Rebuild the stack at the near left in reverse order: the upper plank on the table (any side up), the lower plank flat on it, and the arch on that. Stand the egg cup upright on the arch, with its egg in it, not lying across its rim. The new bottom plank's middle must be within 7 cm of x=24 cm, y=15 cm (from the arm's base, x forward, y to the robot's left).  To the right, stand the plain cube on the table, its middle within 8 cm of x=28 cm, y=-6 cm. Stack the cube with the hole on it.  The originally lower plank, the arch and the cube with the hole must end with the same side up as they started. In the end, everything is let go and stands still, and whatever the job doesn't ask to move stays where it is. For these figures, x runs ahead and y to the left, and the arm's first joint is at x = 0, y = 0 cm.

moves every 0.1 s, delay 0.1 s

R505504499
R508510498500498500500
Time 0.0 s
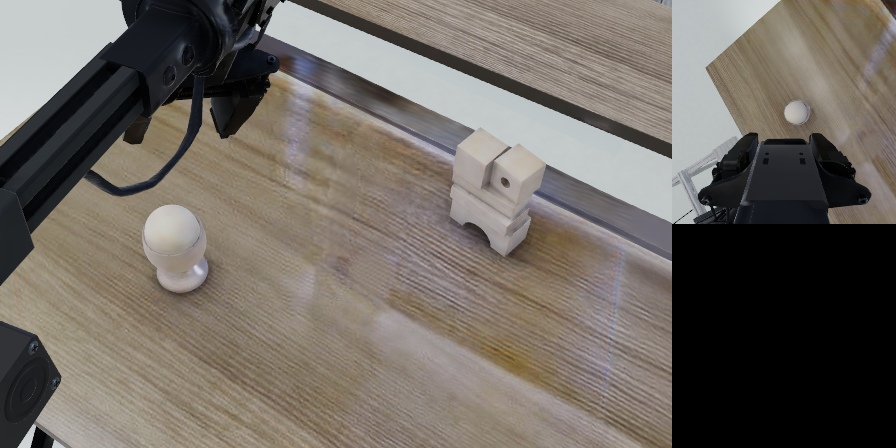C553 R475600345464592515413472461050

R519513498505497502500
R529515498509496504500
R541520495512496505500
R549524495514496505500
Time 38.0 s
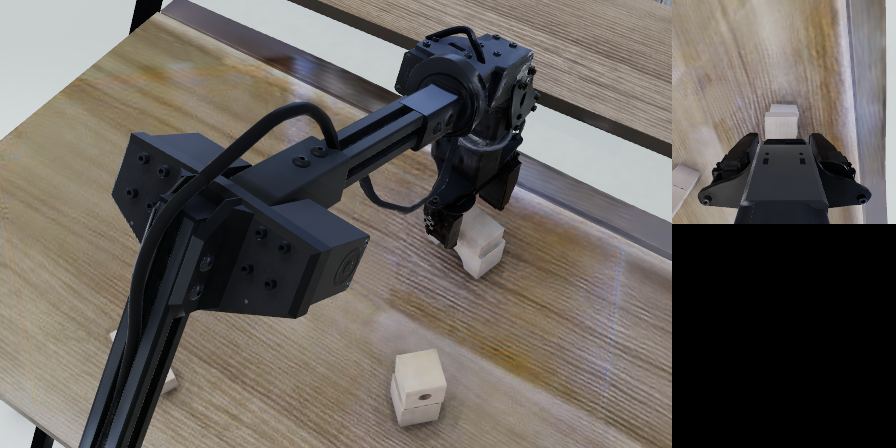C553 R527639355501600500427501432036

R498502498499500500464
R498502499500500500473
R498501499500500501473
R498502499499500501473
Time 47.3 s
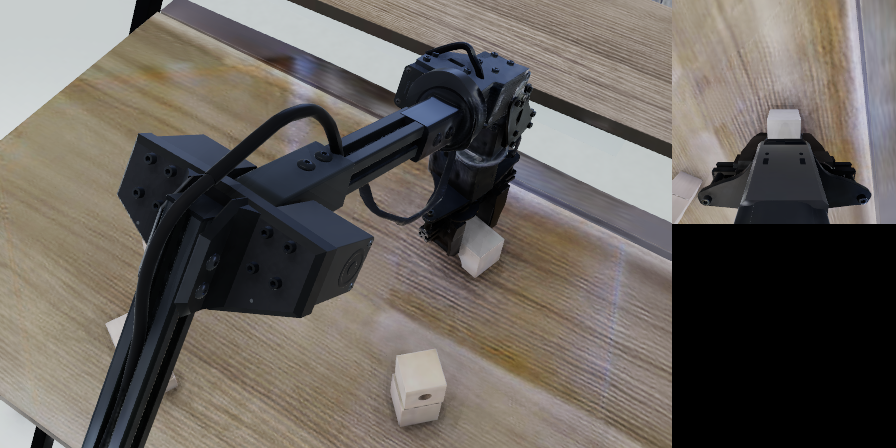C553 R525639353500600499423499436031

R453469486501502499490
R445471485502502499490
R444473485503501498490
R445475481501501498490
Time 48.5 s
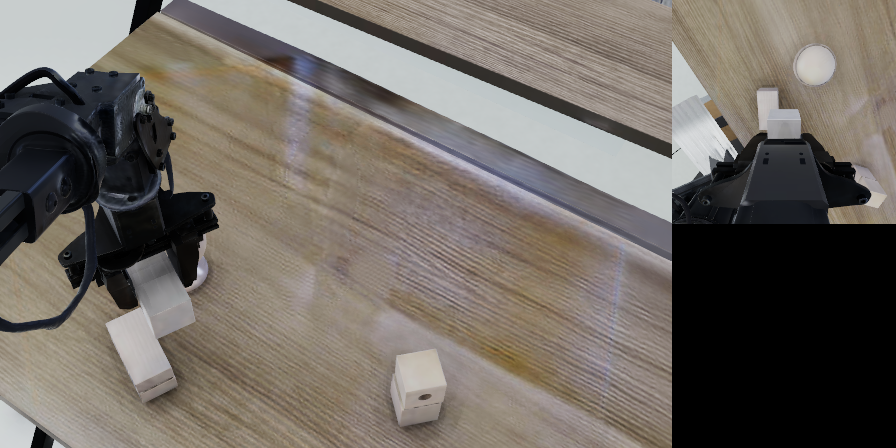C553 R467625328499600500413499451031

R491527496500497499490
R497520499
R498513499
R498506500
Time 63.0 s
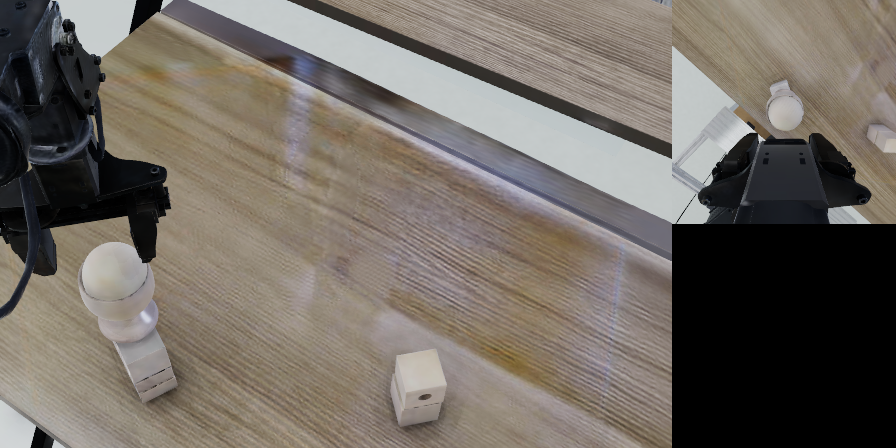C553 R464607325500600500402500479050

hold
hold
hold
hold
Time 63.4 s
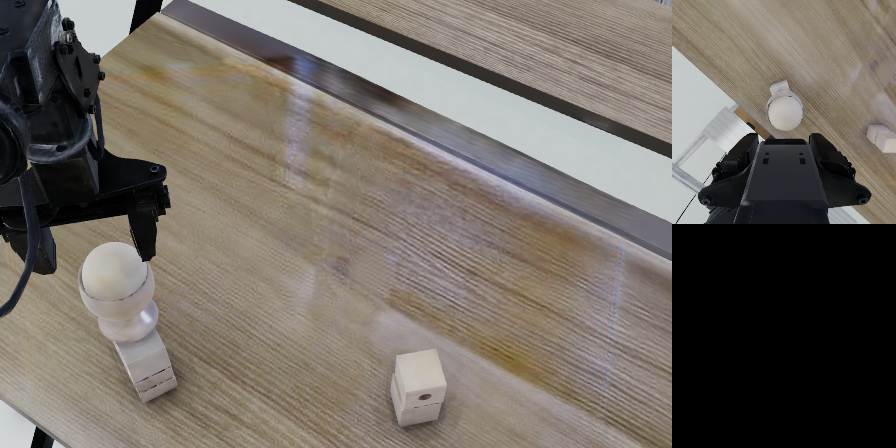C553 R464607325500600500402500479050

hold
hold
hold
hold
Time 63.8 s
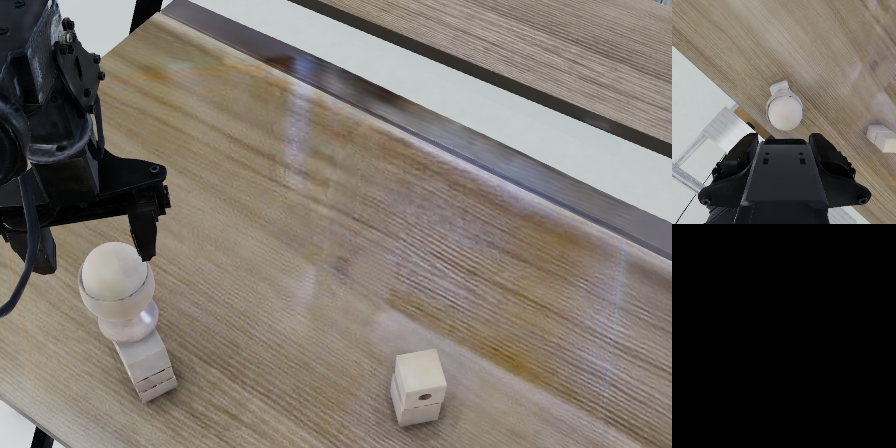C553 R464607325500600500402500479050

hold
hold
hold
hold
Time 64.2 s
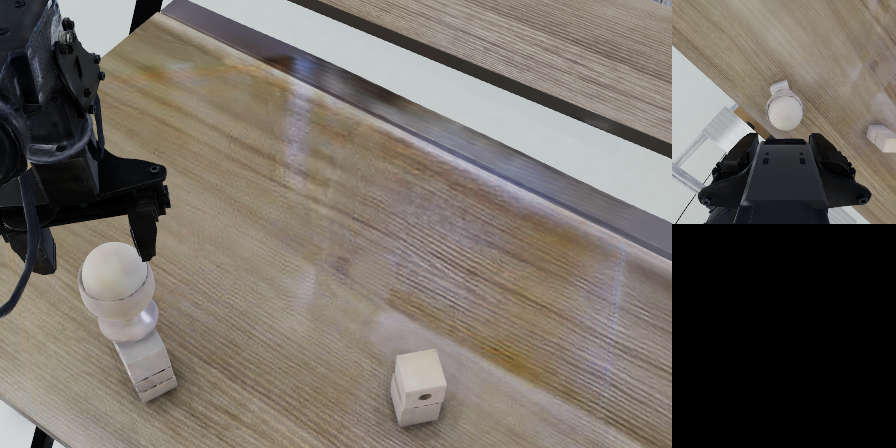C553 R464607325500600500402500479050

done
